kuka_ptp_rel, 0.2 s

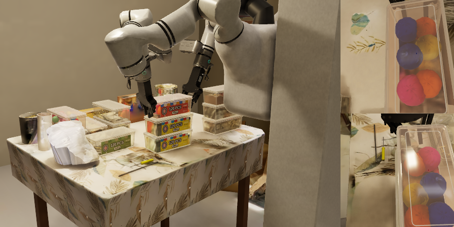R joints 57 102 -112 -104 -116 -92 172, 275 25 147, 6 41 -91, 99 -12 1, 30. L joints -19 -75 93 119 105 91 -127, 286 205 144, 20 -32 -93, -96 11 -24, 18. Camera -598 973 451, 69 -68 -26, -70 -71 0

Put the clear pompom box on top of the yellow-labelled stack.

R: PTP_REL {A1 -0.92, A2 0.15, A3 -0.29, A4 -0.02, A5 -0.30, A6 0.57, A7 -0.42}
R: GRIP(30.0)
L: PTP_REL {A1 0.20, A2 -0.38, A3 0.47, A4 -0.35, A5 0.57, A6 -0.30, A7 0.64}
L: GRIP(16.9)
